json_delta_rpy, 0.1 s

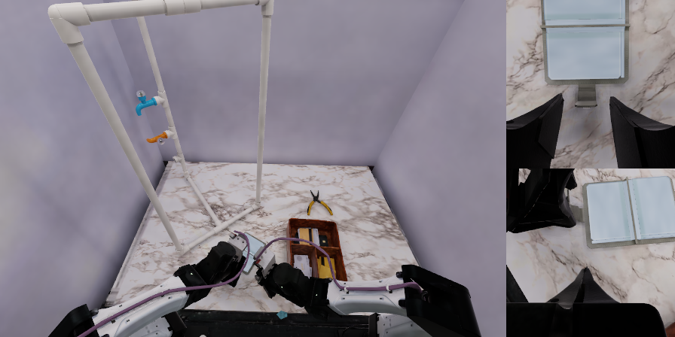R 166 49 65, 51 71 -49, 81 -58 0, 0. L 204 136 49, 60 -39 -70, -54 -84 0, 46. Camera -85 68 834, 71 0 -71, 2 -100 1

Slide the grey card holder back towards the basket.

{"left": {"position": {"x": 0.1, "y": -0.3, "z": 0.1}, "grip": 0.47}}
